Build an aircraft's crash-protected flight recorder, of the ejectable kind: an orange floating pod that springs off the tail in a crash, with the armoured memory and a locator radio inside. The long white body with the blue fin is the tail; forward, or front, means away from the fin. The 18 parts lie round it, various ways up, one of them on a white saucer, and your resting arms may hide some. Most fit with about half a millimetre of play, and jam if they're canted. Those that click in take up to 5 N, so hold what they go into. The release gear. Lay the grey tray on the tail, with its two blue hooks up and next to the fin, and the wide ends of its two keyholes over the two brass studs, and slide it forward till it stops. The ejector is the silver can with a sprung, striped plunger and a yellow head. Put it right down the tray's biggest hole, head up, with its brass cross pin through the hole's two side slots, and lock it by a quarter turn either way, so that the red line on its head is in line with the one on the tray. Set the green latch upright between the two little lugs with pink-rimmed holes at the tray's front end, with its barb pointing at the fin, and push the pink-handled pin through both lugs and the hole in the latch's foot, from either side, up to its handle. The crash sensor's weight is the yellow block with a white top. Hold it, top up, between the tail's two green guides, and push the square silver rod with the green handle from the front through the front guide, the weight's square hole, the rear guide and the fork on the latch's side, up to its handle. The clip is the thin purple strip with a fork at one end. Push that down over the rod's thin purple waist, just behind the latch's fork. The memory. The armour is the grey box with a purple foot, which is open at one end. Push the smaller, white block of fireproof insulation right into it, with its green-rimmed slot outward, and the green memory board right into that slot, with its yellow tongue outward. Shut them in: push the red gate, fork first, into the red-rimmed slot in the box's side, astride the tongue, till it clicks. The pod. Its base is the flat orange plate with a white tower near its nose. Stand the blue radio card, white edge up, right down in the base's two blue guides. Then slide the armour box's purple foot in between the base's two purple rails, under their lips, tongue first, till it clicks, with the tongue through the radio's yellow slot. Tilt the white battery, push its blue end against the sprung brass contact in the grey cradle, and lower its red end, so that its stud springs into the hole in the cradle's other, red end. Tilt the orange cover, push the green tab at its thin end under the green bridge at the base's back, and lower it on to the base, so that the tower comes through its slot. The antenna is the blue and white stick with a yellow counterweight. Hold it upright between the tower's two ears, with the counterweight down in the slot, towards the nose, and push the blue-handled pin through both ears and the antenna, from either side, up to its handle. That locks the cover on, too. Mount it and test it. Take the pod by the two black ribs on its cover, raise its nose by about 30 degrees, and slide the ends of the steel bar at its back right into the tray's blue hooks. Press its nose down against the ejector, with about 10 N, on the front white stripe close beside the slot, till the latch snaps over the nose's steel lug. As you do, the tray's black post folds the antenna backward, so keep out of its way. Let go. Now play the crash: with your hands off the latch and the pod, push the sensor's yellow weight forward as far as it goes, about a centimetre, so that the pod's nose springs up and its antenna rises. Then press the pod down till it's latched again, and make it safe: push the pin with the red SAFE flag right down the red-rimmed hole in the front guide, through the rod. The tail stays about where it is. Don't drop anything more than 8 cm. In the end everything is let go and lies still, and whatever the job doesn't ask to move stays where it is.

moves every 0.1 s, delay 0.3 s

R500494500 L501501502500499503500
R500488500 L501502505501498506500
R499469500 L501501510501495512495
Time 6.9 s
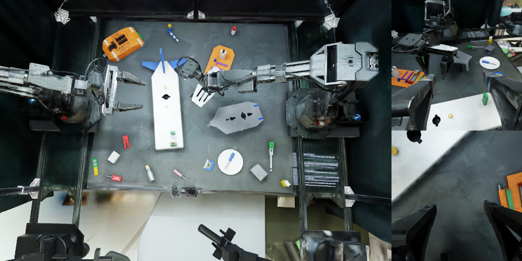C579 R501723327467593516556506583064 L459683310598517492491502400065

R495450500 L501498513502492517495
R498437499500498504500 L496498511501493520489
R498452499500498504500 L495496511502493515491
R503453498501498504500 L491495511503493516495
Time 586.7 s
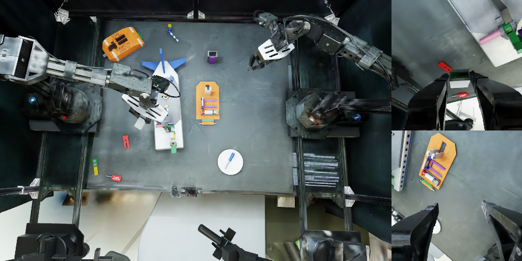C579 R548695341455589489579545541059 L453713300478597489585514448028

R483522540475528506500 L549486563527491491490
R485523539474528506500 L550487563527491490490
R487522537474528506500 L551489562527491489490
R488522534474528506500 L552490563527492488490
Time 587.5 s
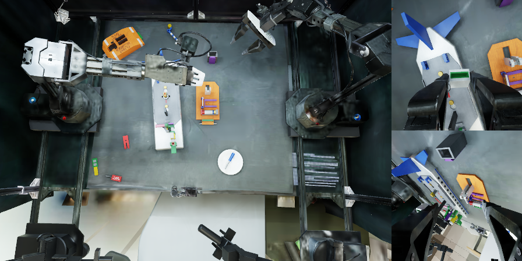C579 R536709366433571477572554456059 L487706339493589545596518479028

R499506506495506501500 L551502557525494489490
R500504503497503500500 L546505552524495490490
R501504502498502500500 L531509539517497492490
R502504501 L519509526511498494490
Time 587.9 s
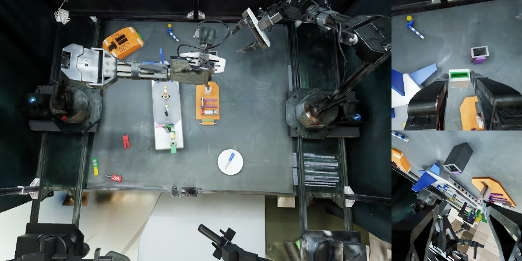C579 R534712371425563479559548435059 L506708358499572570599509491028

R502504502 L511504515506499496490
R502503502 L506498510504500498490
R502504501 L503493508503500498490
R502504501 L502491507502500498490
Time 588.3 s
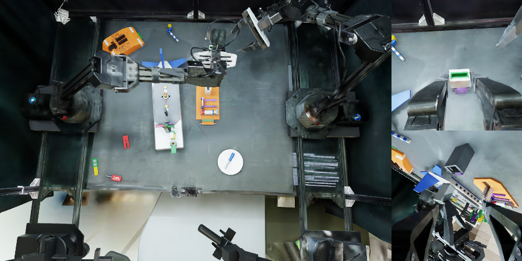C579 R534713371425563479558548434059 L516714368501560580600503496028

R502504501 L502490507502500498490
R502504502 L502490507
R502504501 L502490507
R502503501 L502490507
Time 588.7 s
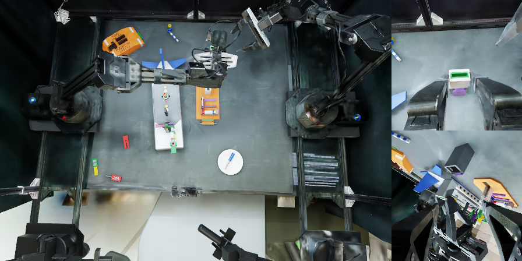C579 R534713371425563479558548434059 L517716369501558581600503497028

R502503501 L502489507
R502503501 L502489507
R502502501 L501491505
R502503501 L501492504
R501502501 L501494502
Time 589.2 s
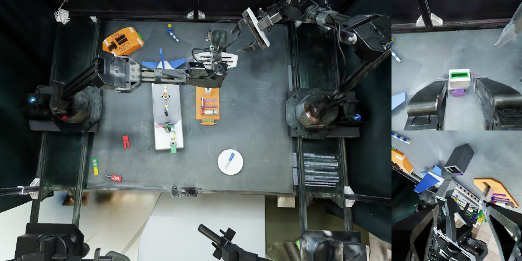C579 R534713372425563479558547434059 L517715369501558582600502496028

R501502500 L501495501
R501502500 L500496501
R501502500 L500496501
R501502500 L500496501
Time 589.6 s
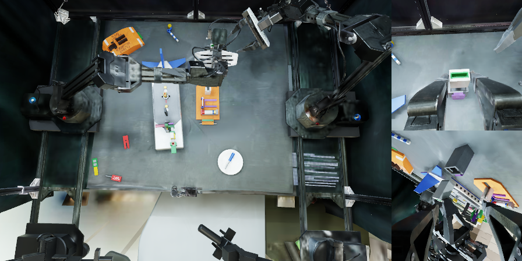C579 R534713372425563479558547433059 L517714370502557582600502497028

R501502500 L500496501
R501502500 L500496501
R501502500 L500496501
L500496501
L500496501
L500496500
L500496500
L500496499
L500496499
L500496500
L500496500
L500496500
L500496500
L500496500
L500496500
L500496500
L500496500
L500496500
L500496500
L500497499
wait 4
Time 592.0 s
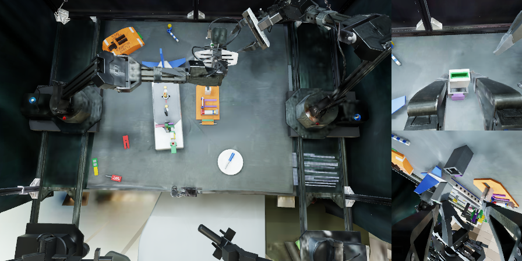C579 R534713372425563479558547433059 L517714371502557582600501497028

L500502500
L500503500
L500508500
L499511500
L498514500500501500490
L498515500
L498514500
L498513501
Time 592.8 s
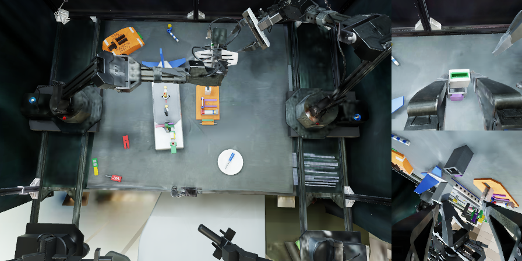C579 R534713372425563479558547433059 L518714371503557582600500496028

L498513501
L497513501
L497514501
L497513501
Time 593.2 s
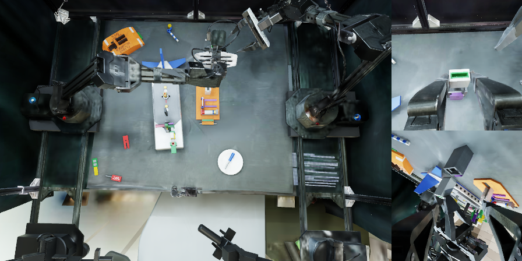C579 R534713372425563479558547433059 L518717371504556582600499495028

L497512501
L496512501
L496513500
L497512500
L497512501
L497512501
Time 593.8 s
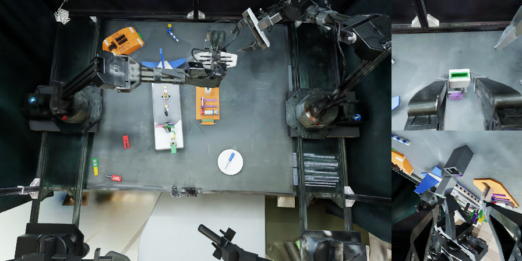C579 R534713372425563479558547433059 L518717371505556582600499495028

L497511501
L497512501
L497512501
L497510501
L498508500
L499505499
L500504499
L500502499
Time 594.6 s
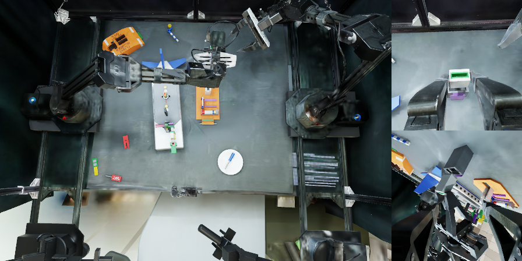C579 R534713372425563479558547433059 L517719371504557582600500496028

hold
hold
hold
hold
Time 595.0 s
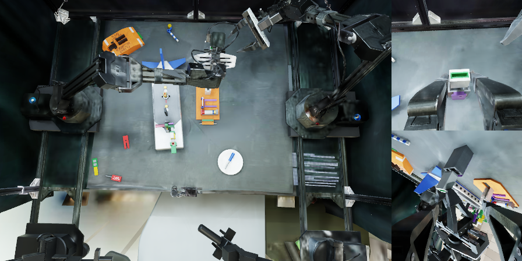C579 R534713372425563479558547433059 L517720371503557582600500496028

L500503499
L500504499
L500505499
L500505499
L500506500
L501505500
L500505500
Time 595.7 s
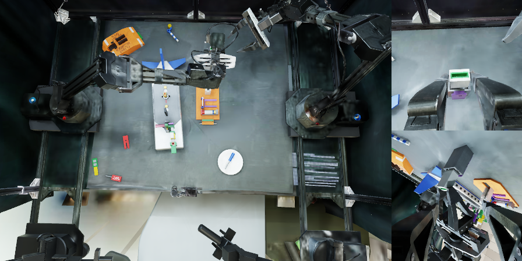C579 R534713372425563479558547433059 L517721371503557582600500496028

L500505500
L500504500
L500505500
L500505500
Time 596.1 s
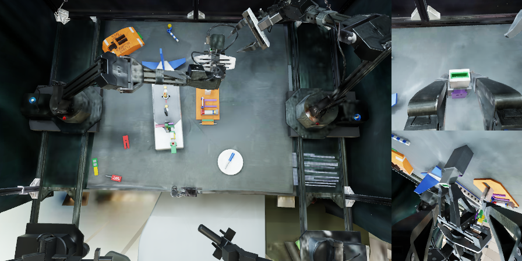C579 R534713372425563479558547433059 L517723371503557582600500496028

L500503500
L500503500
L500503500
L500504500
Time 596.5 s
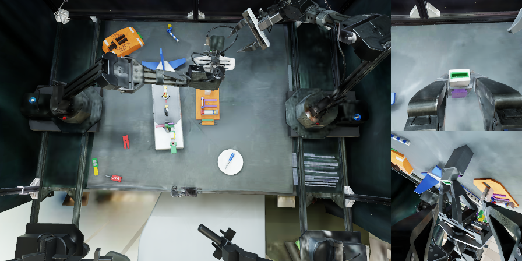C579 R534713372425563479558547433059 L517725371503557582600500496028

L500500500
L500500500
hold
hold
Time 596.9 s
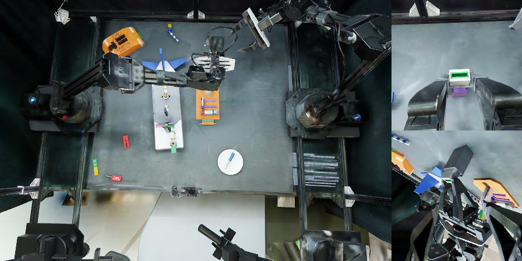C579 R534713372425563479558547433059 L517726371503557582600500496028

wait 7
L501503500
L500506499
L500506499499501500490
L500503500
L501500500
hold
hold
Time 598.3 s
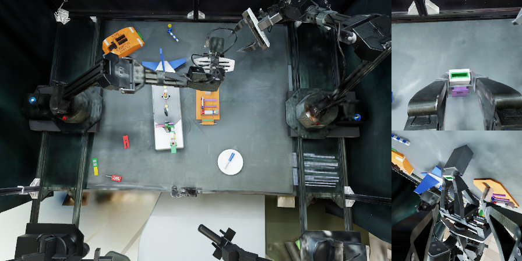C579 R534713372425563479558547433059 L517727371504557582600501495028

hold
hold
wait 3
L500498501
hold
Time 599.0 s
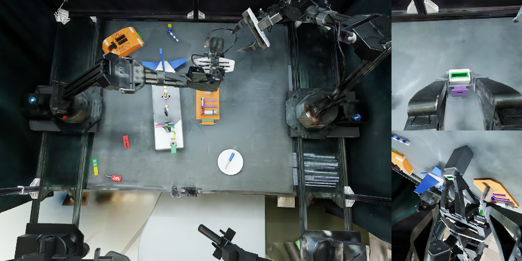C579 R534714372425563479558547433059 L517728371504557582600500495028

hold
hold
hold
hold
L500499500501500500520
L500499500501500500520
L500499500501500500516
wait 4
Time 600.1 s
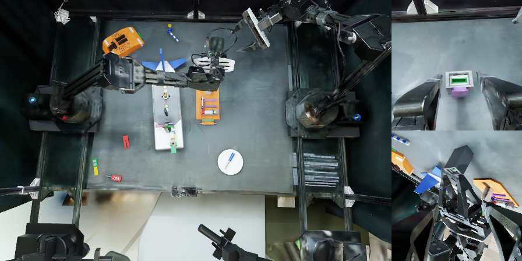C579 R534714372425563479558547433059 L517728371504557582600501495046

L500498499
L500495499
R501497498503497499500 L499485496499501501500
R502495495505495499500 L499475493498502501500
R505488488513487497500 L492468476495508505500
R507480482520480496500 L485467459493514510500
R507476474524475495500 L475473442490521515500
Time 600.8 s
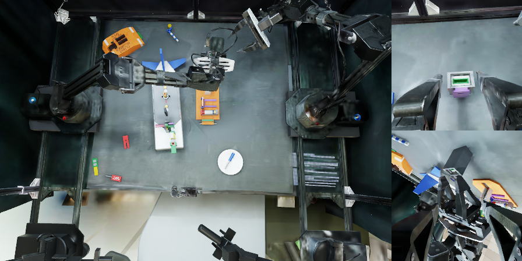C579 R535714371426563479559547434059 L516726371503557582600502495046

R508475470526473494500 L468479431488525517500
R510476466526472494500 L461484430487526517500
R512477465526472494500 L457487433488526517500
R514477464526471494500 L454491436489527517500
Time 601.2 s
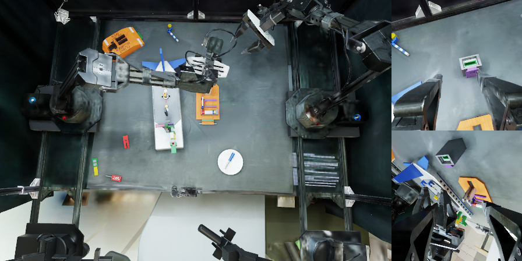C579 R537709365435572478574554459059 L509717359507565576596516477046

R515478464526471495500 L453493437489528517500
R517479463525471496500 L451498437489529517495
R518479462525472496500 L450500437489529517495
R519480463525471497500 L448504438490530517495
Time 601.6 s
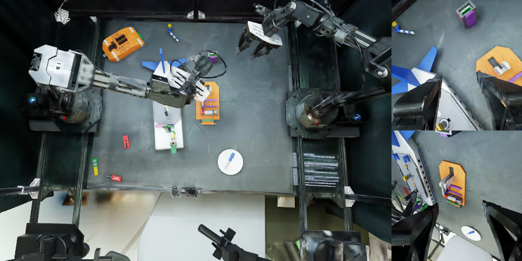C579 R542701353448583481584553503059 L493712336515576563577531444046

R519480463525470498500 L447506438490532516500
R520482464524471499500 L446509440491533516500
R520483464523470499500 L446511441491534515500
R519484465522470500500 L446514443492535515500
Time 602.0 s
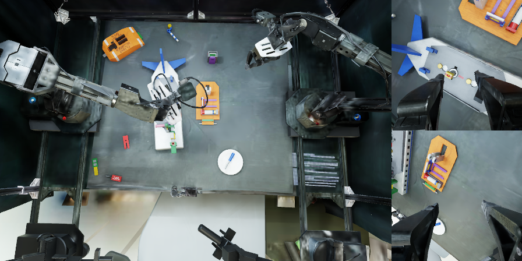C579 R548694339457590490578542547059 L475710316518586547543536417041

R517485466521469501500 L445515445492535514500
R515486466520468502500 L445517448493535514500
R513487466519468503500 L444519450494535514500
R510489467516469504500 L443520452495536513500
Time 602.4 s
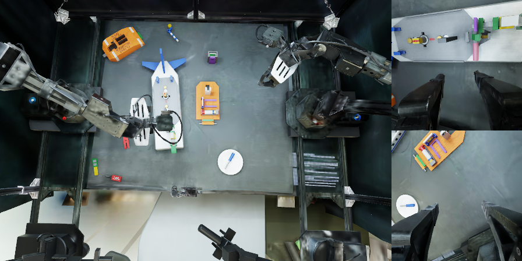C579 R555688326459591500554525580059 L456712296520593530497532405040

R508490469514471504500 L443521454495536513500
R504494480509480503500 L442522457495536512500
R501497488506488501500 L441523458496536512500
R499499497503495500500 L439525461496536511500
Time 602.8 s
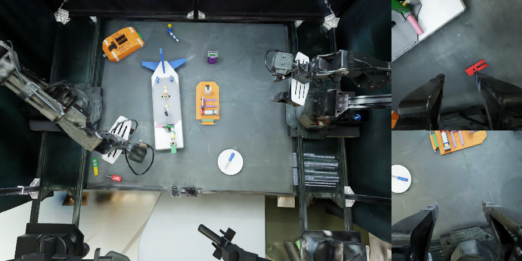C579 R560683313454589502518508598059 L437716280516597516451522416040

R498501499502498500500 L438525464497537511500
R497501501 L440526470497534510500
R497500501 L442526476498531509500
R496500501 L457522485500521507500
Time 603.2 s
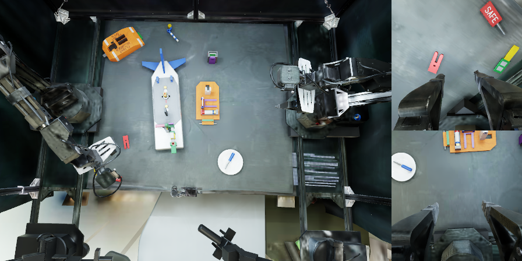C579 R561681309452587500504502600059 L417722266509599505416510446040

R496500501 L471518493501513505500
R496500501 L485513499502505504500
R496500501 L492510501502502503500
R496500501 L494509502502500503500
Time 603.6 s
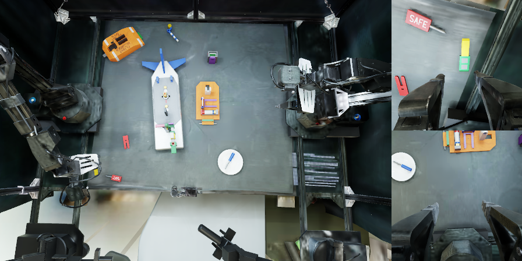C579 R562681309451587501504501600059 L400727258503600499402503478040

R497501501 L495508502502500502500
R496500501 L495508502502500502500
R497500500 L495508502502500502500
R497501500 L495508502502500502500
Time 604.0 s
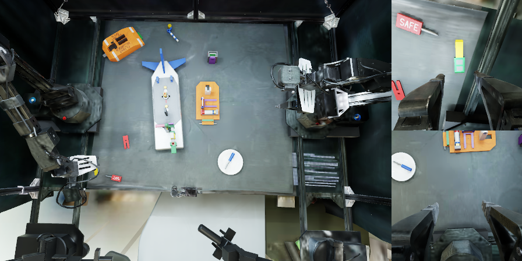C579 R562681309451587501504501600059 L399728258502600498402502481040

R497500500 L495507502502500502500
R497500500 L495507502503500502500
R497500500 L495507502502500502500
R497501500 L495507501502500502500
R497501500 L495507501502500502500
R497500500 L495507502502500502500
R498501500 L495507501502500502500
R497501500 L495507501502500502500
R497500500 L495507501502500502500
R498500500 L495507502502500502500
R498501500 L495507501502500502500
R497501500 L496506501
R498500500 L497506501
R498500500 L496505501
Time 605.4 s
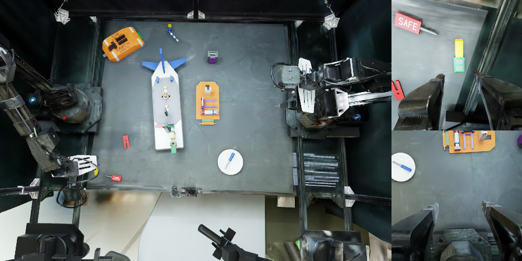C579 R561681309451587501503501600059 L398729258502600499402501481040

R497500500 L496505501
R497501500 L496506502
R497501500 L496505501
R498500500 L496505501
R498500500 L496505501
R497501500 L496505501
R497500500 L496505501
R498501500 L497504501
R498500500 L499503501
R497500500
R497500500
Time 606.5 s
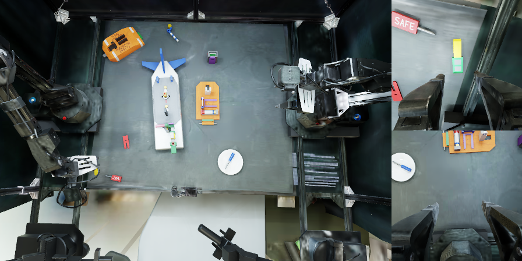C579 R561681309451587501503501600059 L398730258501600500402501481040

R498501500
R498501500 L500504500
R497500500 L500507500
R497500500 L500514500
R497501500 L500517500
R498500500 L500517500
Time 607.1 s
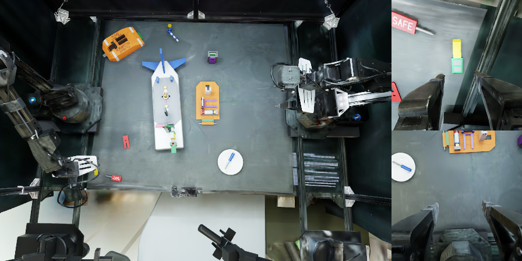C579 R561681309451587501503501600059 L397730258500600500402500481040

R498500500 L500514500
R498500500 L500513501
R497500500 L500510502
R497500500 L500509501
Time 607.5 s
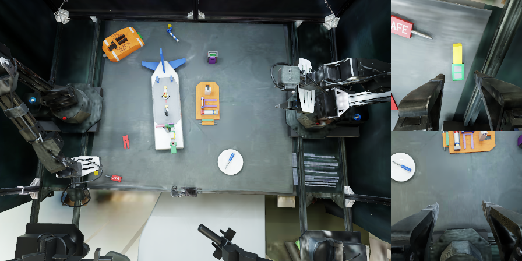C579 R561681309451587501503501600059 L398736258500600500402500481040

R498501500 L500509501
R498500500 L500507501
R498500500 L500506502
R498500500 L500506501501501500500
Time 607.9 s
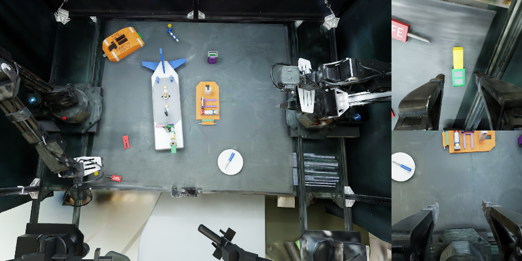C579 R561681309451587501503501600059 L398740258500600500402500481040

R498500500 L500504502
R498500500 L500502501
R498500500
hold
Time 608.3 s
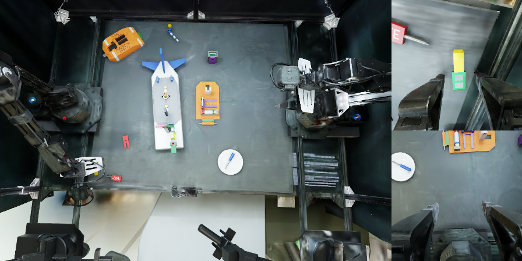C579 R561681309451587501503501600059 L398742258500600500402500482040

R498500500
R498500500
R498500500
hold
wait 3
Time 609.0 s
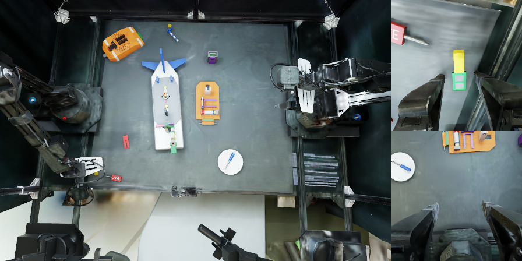C579 R561682309452587501503501600059 L398742258500600501402500482040

hold
hold
L500501500
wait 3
L500507500
L500508501
L500506501
L500502500
L501499499
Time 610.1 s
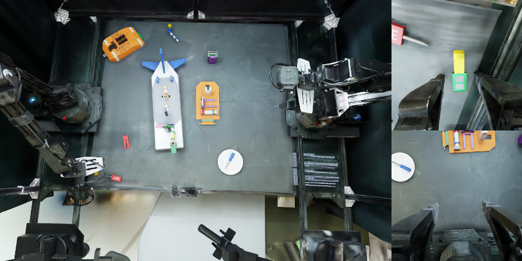C579 R561682309452588501503501600059 L398743258500600501402500483040

L501497500
L500496501500499500460
L500497501500499500460
L500497499499500500475
L501498499500499500482
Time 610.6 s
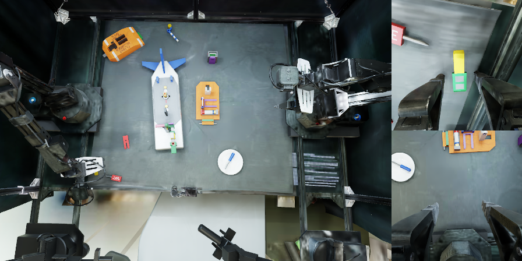C579 R561682309452588501503501600059 L398743258500600501402500483033

L501498499500500500482
L501498498499499500482
L501498498
L501499498
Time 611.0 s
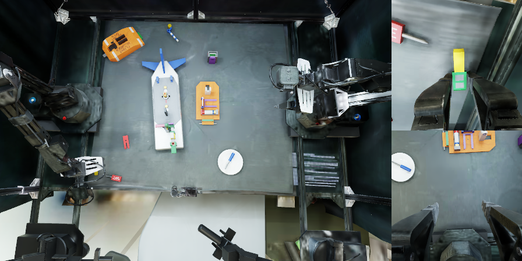C579 R561682309452587501503501600059 L397742259500600502402500483019

L501501498
L500502499
L500500500
L500500500
hold
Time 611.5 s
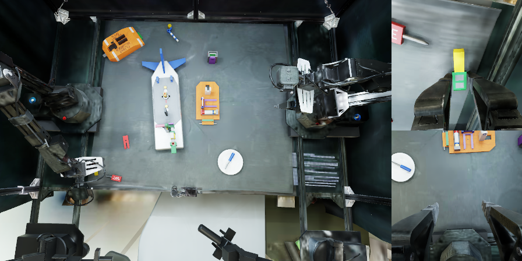C579 R561682309452587501503501600059 L398742258500600501402500483019

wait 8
L500497500
L500494500
L504483500500497500490
L508473498500493500490
L522471495499481499490
L535474494498472499490
L545479495498465499490
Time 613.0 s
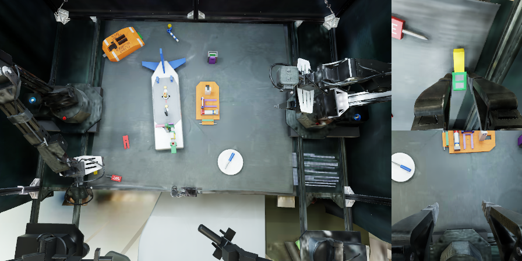C579 R561682309452587501503501600059 L397740260500600503402500481019

L549482495498462498490
L551485495499461499490
L552487496499462499490
L555487496499462499490
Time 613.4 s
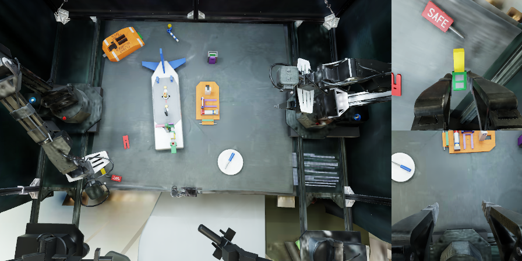C579 R561682309452587501503501600059 L408733258499600502414500449019

L557488496499462498490
L559489497499462498490
L560489498499462498490
L563490499499462498490
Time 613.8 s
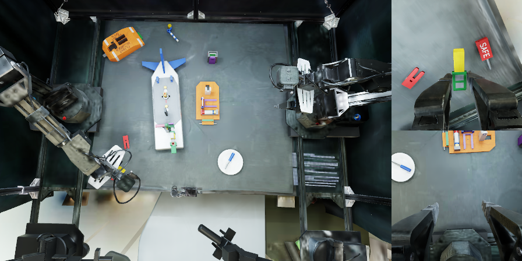C579 R561682309452587501503501600059 L425730257499600502447501415019

L565490499499462498490
L566492499499462498490
L567493499499462498490
L569494500500462498490
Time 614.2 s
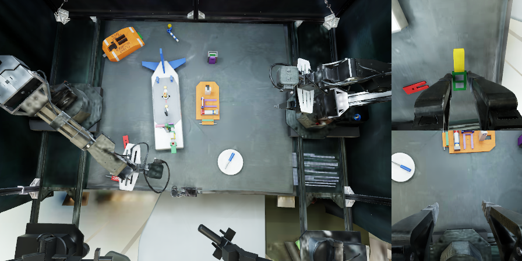C579 R561681309452587501503501600059 L444728256499600501492501400019

L571494500500462498490
L572496501499463497490
L573496502499463497490
L567499502499466497490
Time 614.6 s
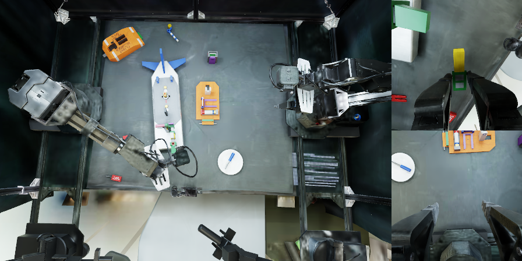C579 R561681309452587501503501600059 L463728254498600501534502406019

L561501503499469497490
L542505503499480497490
L528507503500489497490
L516502502499495497490
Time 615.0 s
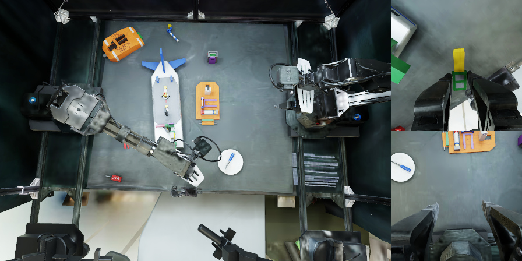C579 R561681309452587501503501600059 L489732253498600501575502434019

L511496502499497497490
L510489502499498497490
L509488503499498497490
L509486503499498497490
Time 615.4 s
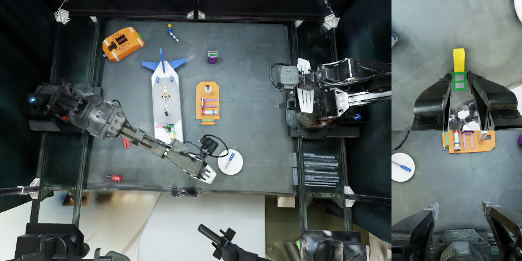C579 R561681309452587501503501600059 L496738253497600501583503445019

L509486502499499497490
L508486503499499497490
L508486503499499497490
L508486503499499497490
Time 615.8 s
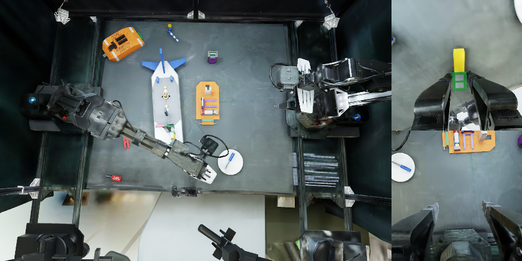C579 R561681309452587501503501600059 L496739253497600501584503445019

L508486504499499497490
L508486504499499497490
L508486504499499497490
L508486504499498497490
L507486503499499497490
L507486503499499497490
L507487502499499497490
L506487501499499497490
L506486502499499497490
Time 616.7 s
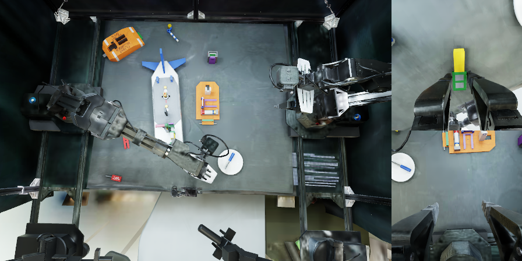C579 R561681309452587501503501600059 L497739254498600501584503445019

L507487502
L506487502
L506486502
L506486502
L506487502
L506486502
L506486502
L506486502
L506486502
L506487502
L506487502
L504489500
L504490500
L504490500
L504490500
L504490500
